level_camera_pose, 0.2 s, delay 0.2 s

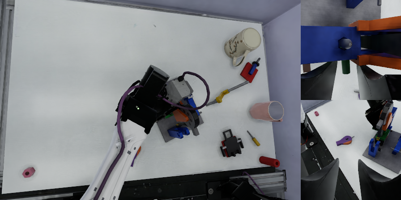R 358 380 -196, -85 21 49, 52 14 84, 31. L 187 591 42, 74 67 6, 37 -33 -87, 32. Camera 700, 23 97 12, 97 -23 0
R590595201415521549552514584031 L547648260574567506537467413032

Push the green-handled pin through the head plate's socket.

R590595201415521549552514584032 L540646259572570503540462417032
